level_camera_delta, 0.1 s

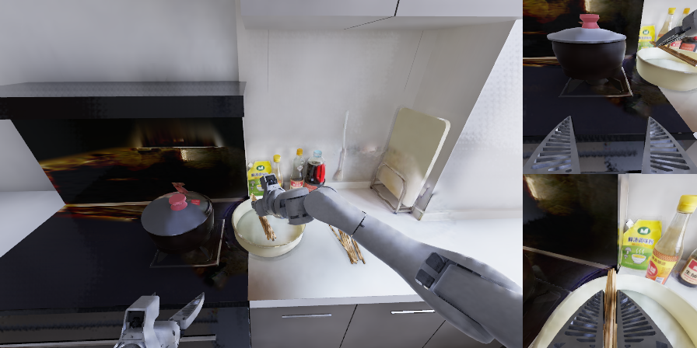R -17 517 672, -32 57 76, 92 0 39, 20. L -226 575 329, -1 50 87, 100 0 1, 119. Base. Camera 642, 0 50 87, 100 0 0

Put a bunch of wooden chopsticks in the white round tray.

R503509497500500500495 L500500500 B500500500
